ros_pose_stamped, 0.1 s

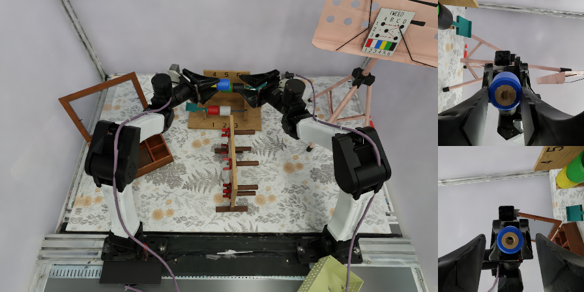R 495 -37 237, 76 64 -7, -8 0 -100, 55. L 491 61 237, 64 -77 -5, 8 1 100, 37. Camera -125 44 896, 50 0 -87, 1 -100 1
right_pose: {position: {x: 0.4953, y: -0.0369, z: 0.2375}, orientation: {x: -0.654, y: 0.326, z: -0.273, w: 0.626}}
right_gripper: {position: 0.0555}
left_pose: {position: {x: 0.4908, y: 0.0606, z: 0.2371}, orientation: {x: 0.671, y: 0.270, z: 0.213, w: 0.657}}
left_gripper: {position: 0.0373}

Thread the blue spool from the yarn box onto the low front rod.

right_pose: {position: {x: 0.4974, y: -0.0321, z: 0.2367}, orientation: {x: -0.653, y: 0.334, z: -0.275, w: 0.622}}
right_gripper: {position: 0.0557}
left_gripper: {position: 0.0210}
